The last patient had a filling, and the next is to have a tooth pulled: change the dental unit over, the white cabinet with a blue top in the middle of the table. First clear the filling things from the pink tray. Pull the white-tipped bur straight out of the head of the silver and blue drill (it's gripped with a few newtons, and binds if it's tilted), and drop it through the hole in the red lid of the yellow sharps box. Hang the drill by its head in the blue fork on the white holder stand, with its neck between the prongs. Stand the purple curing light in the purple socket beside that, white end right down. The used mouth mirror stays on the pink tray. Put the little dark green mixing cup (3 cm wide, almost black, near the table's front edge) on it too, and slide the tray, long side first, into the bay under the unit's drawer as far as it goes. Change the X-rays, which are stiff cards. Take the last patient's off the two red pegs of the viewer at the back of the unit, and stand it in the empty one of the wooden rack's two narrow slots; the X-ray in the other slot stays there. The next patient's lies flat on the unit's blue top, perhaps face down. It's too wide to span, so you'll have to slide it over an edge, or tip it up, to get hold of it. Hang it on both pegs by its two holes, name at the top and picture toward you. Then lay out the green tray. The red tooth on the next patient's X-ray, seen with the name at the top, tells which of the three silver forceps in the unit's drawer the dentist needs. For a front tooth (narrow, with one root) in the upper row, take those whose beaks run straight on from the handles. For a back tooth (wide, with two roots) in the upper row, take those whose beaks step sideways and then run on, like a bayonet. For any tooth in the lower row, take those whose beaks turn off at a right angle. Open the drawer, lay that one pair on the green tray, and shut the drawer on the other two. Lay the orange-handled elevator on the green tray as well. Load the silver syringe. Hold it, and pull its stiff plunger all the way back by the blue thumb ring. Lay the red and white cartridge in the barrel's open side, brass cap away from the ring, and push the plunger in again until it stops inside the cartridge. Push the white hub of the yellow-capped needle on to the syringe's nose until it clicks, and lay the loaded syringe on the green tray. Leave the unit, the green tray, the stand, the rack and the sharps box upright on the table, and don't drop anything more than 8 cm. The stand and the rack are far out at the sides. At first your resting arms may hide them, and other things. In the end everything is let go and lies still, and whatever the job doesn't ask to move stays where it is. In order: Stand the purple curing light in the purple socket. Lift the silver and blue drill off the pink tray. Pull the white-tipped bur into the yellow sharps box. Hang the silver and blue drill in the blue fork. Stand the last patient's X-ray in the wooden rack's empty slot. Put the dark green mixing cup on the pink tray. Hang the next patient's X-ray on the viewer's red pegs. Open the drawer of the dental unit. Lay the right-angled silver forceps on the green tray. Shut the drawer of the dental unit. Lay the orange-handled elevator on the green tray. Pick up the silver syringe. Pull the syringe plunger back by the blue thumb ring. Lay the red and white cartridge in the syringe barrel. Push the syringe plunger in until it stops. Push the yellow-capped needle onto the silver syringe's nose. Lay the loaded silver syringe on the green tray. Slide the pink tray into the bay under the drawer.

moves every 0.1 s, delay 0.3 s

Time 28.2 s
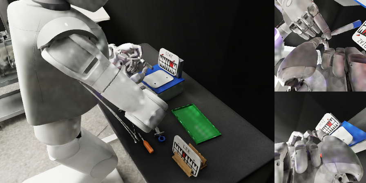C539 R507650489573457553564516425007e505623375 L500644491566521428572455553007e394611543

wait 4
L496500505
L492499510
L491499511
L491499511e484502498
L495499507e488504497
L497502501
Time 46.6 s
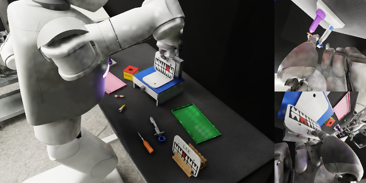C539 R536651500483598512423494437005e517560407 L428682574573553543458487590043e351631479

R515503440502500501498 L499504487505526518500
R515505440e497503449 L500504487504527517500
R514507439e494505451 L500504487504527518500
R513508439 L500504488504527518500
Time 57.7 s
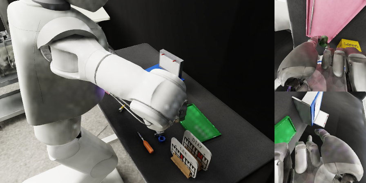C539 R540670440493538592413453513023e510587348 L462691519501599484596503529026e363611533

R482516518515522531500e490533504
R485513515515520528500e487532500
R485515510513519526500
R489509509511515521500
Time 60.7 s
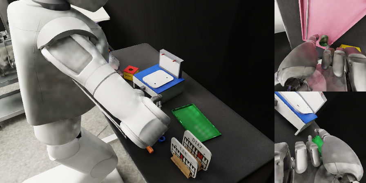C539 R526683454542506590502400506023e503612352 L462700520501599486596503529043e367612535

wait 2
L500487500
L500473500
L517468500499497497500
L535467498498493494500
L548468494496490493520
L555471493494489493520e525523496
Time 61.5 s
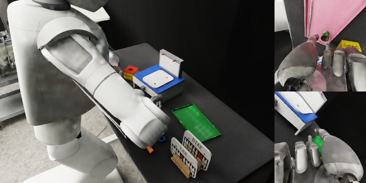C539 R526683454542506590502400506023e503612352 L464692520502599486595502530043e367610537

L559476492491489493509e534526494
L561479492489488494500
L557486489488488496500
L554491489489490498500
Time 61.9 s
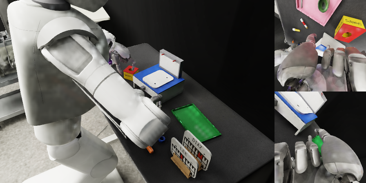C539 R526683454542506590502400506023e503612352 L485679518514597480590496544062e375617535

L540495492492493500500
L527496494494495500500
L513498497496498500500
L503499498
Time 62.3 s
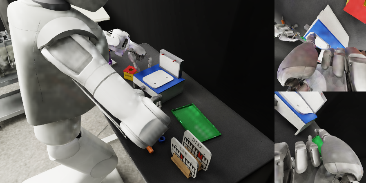C539 R526683454542506590502400506023e503612352 L508674515523592468581500559062e391628529

hold
hold
L501507502
L501515505
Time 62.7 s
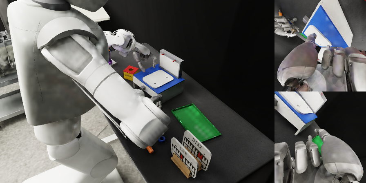C539 R526683454542506590502400506023e503612352 L513673514524591465579503561062e397630527

L501515503
L501513501
L500507500
hold
hold
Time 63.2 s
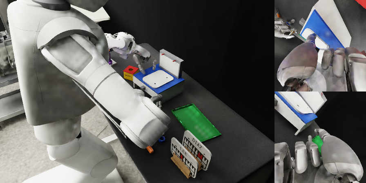C539 R526683454542506590502400506023e503612352 L513679515523591465579503561062e397631526

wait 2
L500501500
L500502500
L500502500
L500500500
hold
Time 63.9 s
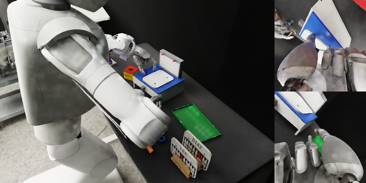C539 R526683454542506590502400506023e503612352 L513680515524591465579503561062e398631526

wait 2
L505499494
L510498487
L514499481
L516500479
L517500477
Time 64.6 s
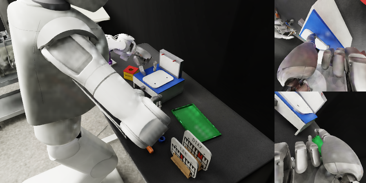C539 R526683454542506590502400506023e503612352 L515680513524591465579503561062e399632525

L518499477
L515499480
L513500483
L507500491
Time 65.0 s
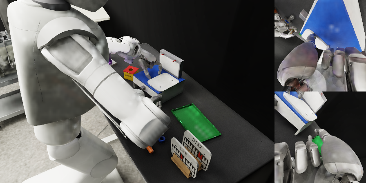C539 R526683454542506590502400506023e503612352 L522680504524591465579503561062e405634521

L502499497
hold
hold
R505500511 L498498503
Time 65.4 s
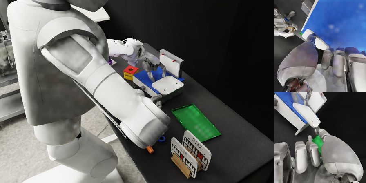C539 R526683454542506590502400506023e503612352 L526680498524590465579503561062e410635518

R511500521 L496497506
R512499525 L494494508
R512500525e497515514 L493491508
R509501522e494515511 L494488508
R505504517 L495485507
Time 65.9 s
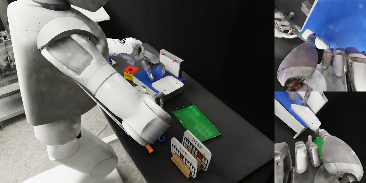C539 R529683460542506590502400506023e504615356 L525679500524591465579503561062e409635519

R504501509 L496487506
R501499502 L496489505
R500500500500500501475e492507496 L497491503e496503497
R500500500500500501475e490508495 L498494503e497504496
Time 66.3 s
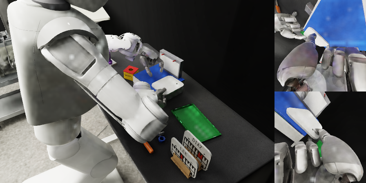C539 R533684468542506590502400506023e503619362 L522673503524591465579503561062e406634521

R498503499 L499498499
R499503499
hold
hold
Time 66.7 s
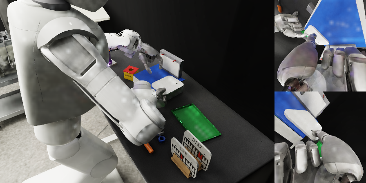C539 R534683469542506590502400505004e501621361 L521670505524591465579503561062e405634521

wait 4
R502490496501500502499 L500498498495499499460
R504479493501500503499 L500496496489498500460
R504477492507502513499 L501493492480496501489
R501480493513504523499 L501491489474495501500
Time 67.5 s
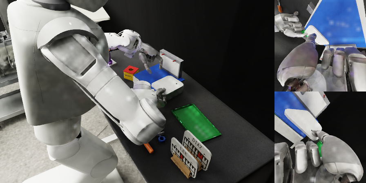C539 R533682468542506591503400505004e502620361 L521669504524590463579504561050e405634521

R500479494516504526499e493491479 L501490487469492504500
R499478494518504529499e492491479 L502489487464490506500
R498476493520504528499 L503490487464489507500
R499473494522504526499 L504491488464488509500
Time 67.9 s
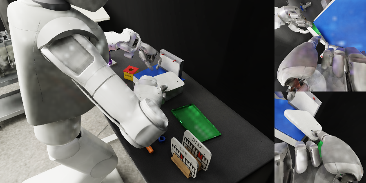C539 R534675466544505590523403495004e502615355 L522666501526577442576521562023e404636518

R500475497523505525499 L505491489464488510500
R500476500524506523499 L505491489465488511500e496492519
R500481503525509523499 L505491490465488512500e491479548
R500484506525511522499 L504495499465487516500e494479541
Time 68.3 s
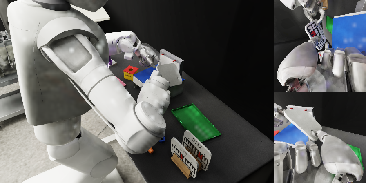C539 R532663464550497587564434461004e499611346 L523661497534533412558566548023e406640509

R499485508525511521499 L505494497465488516500
R499486508525511522499 L505494496467489515500
R498487507525512522499 L505497493466490514500
R498487506525512521499 L506499494466489512500
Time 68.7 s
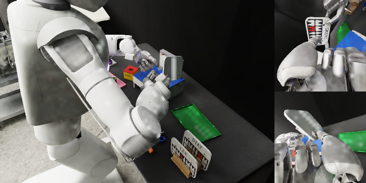C539 R532655466566486574572480433004e496614345 L526657492548491413537592511023e405636518

R498488505526512520499 L505502492469490510500
R498488504526512521499 L504505492472491509500e499506491
R497489503522510518499 L504505493477492507500e499502496
R497491502518508514499 L504505497482492505500
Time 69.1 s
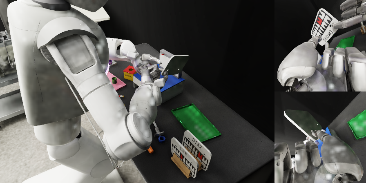C539 R531650470583488555556531423004e490623349 L528655490566462435521592467023e405636517

R499493501514506511499 L502504496487494504500
R500494500510505507499e476516507 L501503497491497503500e501498504
R501495498506503503499e481511503 L501501499495499501500e502495508
R501498497 L501500503
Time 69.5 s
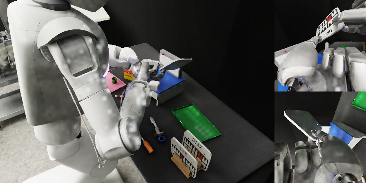C539 R530647472591498540532565431004e483632354 L530658487576451459518578441023e405639513

R503497496
R502497496
R502497496
R503498496
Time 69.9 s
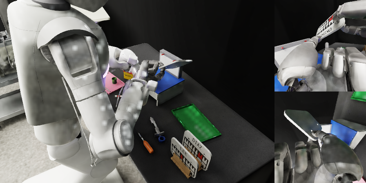C539 R529646473593501538526571435004e478635355 L530658487578449463518575436023e405638514

R502499498
hold
hold
hold
hold
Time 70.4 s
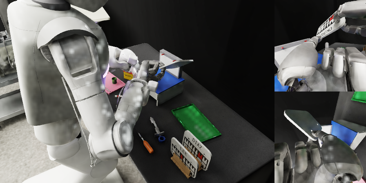C539 R530646472593500537526571435004e478635355 L530658487578449463518575436023e405638514

L506495496499499500500
L513490492
L515488492499499499500
L514490493e515493508
L512492494e514490511
L511492499
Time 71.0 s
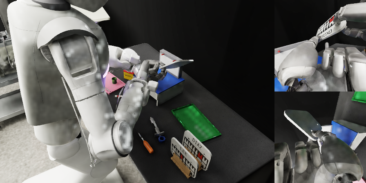C539 R530645472593499537526571435004e478635355 L533656485578449464519574436023e407638513

L506496498
L502499499
L500500500500500501476
L500500500500500501476
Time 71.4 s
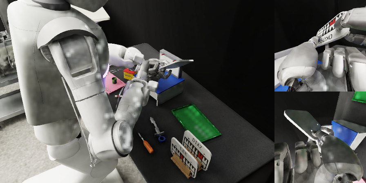C539 R530646472593499537526571435004e478635355 L538652482578448465520574435023e412636515

hold
hold
hold
hold
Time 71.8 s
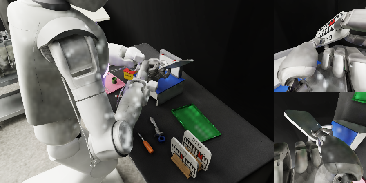C539 R530645472593499537526571435004e478635355 L539652482578449465519574435004e413636515

hold
hold
hold
L500500501500500500524
L500500501500500500524
L500500500500500500513
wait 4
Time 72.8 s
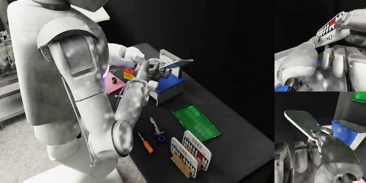C539 R530645472593499537526571435004e478635355 L539652482578449465519574435022e412636515

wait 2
L492506504
L484511508
L483512509
L484511507
L491506504e495494510
L498501501e501494509
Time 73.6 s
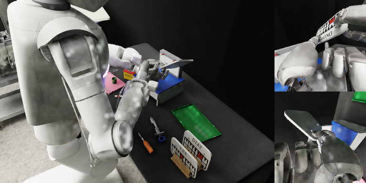C539 R530645472593499537526571435004e478635355 L535655484578449465519574435022e409636516

L501498502
hold
hold
L505496497499499499500
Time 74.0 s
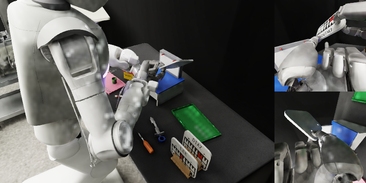C539 R530645472593499537526571435004e478635355 L531657486578449465519574435022e407635519

L510492495
L512491494
L512492495
L511493495e512494504
L510493495e511493506
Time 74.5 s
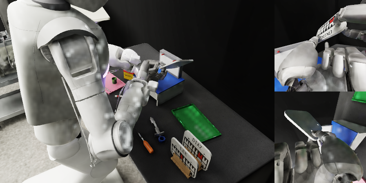C539 R530645472593499537526571435004e478635355 L534655484578448466520573435022e409635518

L506495499
hold
L500501500499500500477
L500500500499500500477
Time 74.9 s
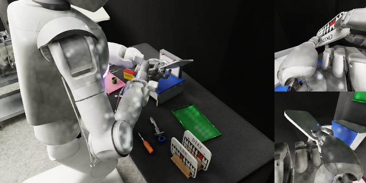C539 R530645472593499537526571435004e478635355 L538652483578448466520573435022e414633519

hold
hold
hold
hold
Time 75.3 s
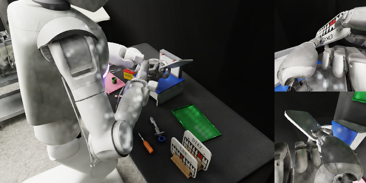C539 R530645472593499537527571435004e478635355 L539652483578448466520573434005e414633519

hold
hold
hold
R500500500500500500525
R500500500500500500525
R500500500500500500514
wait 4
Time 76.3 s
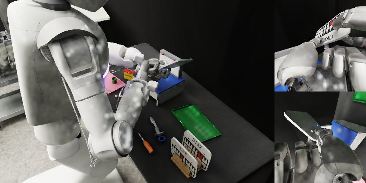C539 R530645472593499537526571435023e478635355 L539652483578448466520573434004e414633519

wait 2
R490495494
R480490488
R482494487494499492500
R486497489490499485500e494493485
R495502491485498476500e499493489 L501498504506499499499
R501507493480498468500 L503496507511499498499e504489513
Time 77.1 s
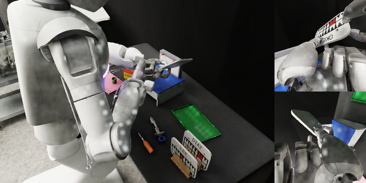C539 R525643469593497537529570434023e477633351 L539652483578448466520573434004e414633519

R503506494479498463500 L505493511516500497499e506485517
R503506494479497462500 L506490515521499496499
R504506493480496461500 L503491515526501497499
R504506493481496461500 L501490516530504497499
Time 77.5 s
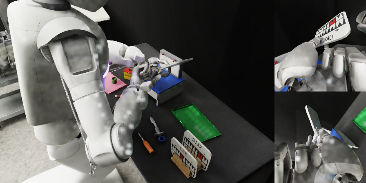C539 R523644465587474543550541423023e478629347 L539651484578450463522577441004e415631521

R504506493483495461500 L497491516531507498499
R504506492484494460500 L494494514530508500499
R505506492484494460500 L495496514530508499499
R504506493484493460500 L497497513530509499499
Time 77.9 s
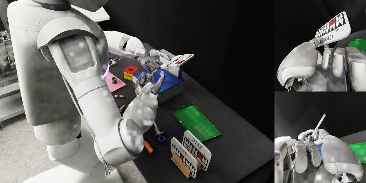C539 R524647462553442562560473425023e486622344 L540647490573467440525595479004e416622530

R504506493486492460500 L499499513530510498499e510466516
R505506493487491460500 L500499513530511497499e511465514
R504506493487490460500 L500497512530512497499
R504506493487489460500 L499500509528513499499
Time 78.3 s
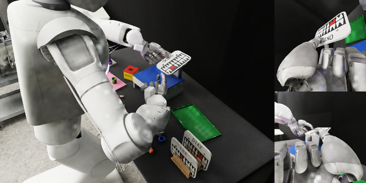C539 R525650459506441580534426443023e492616342 L538646495563499422525595520004e418611538

R505506493487487460500 L499500508528514500499
R506506492488486461500 L499500507528514500499e516465503
R505505492489485461500 L499500506527515500499e517462501
R504506493488484461500 L500498506528516499500
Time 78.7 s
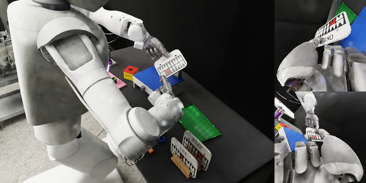C539 R526652457466464587494409460023e495611342 L538646498549530418534580550004e422599542

R505506493488483462500 L499500506528515500500
R505506493488481463500 L498501505527515501500
R505507493488480464500 L498501505527516502500e518464490
R505507493487480464500e509488502 L497502505527516502500e520460486
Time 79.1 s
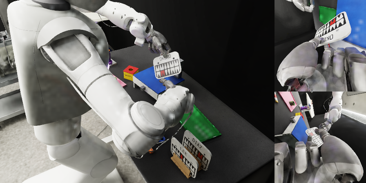C539 R528656453436518575443424469023e499605342 L537647501529568432549550571004e430584542

R504506493487480467500e508488503 L500500505525515500500
R506504494488481469500 L499504505522514500500
R504505495489484475500 L498508506518511499500
R504504496490488480500 L499510506515508498500e513481485
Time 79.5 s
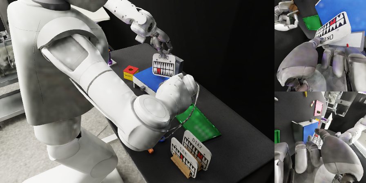C539 R530660450441566546420457459023e502601342 L535649503514591461566521572004e437571538

R502503497493491486500 L500509505511506498500e513481484
R501502498496494491500 L502504502507505498500
R501501499498497495500 L500503501504502499500
hold
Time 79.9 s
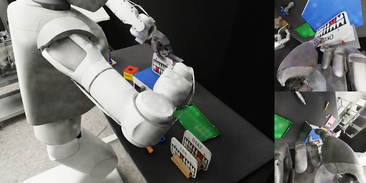C539 R532662447462590522419479446023e504599344 L534653506510598484576503564004e441565533

hold
hold
hold
L505495505501497499500
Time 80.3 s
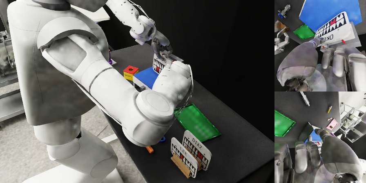C539 R532662447467593518420482443023e504599344 L534654506511599488578499562004e443563531

L510491508502494499500
L511492507502495499500
L509495506501497499500e510487486
L508498506e510486484
L509497504
L504500502
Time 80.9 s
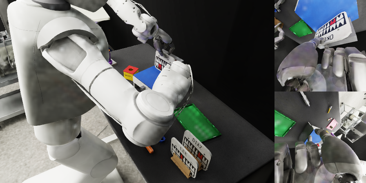C539 R532662447467593518420482443023e504599344 L538652509513599491574496567004e444562529

hold
hold
hold
L504501503
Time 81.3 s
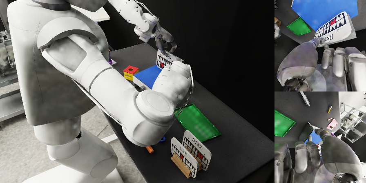C539 R532662447467593518420482443023e504599344 L540651511514599492573495568004e447560526

L509501507
L506501504
Le504496494
Le503495495
hold
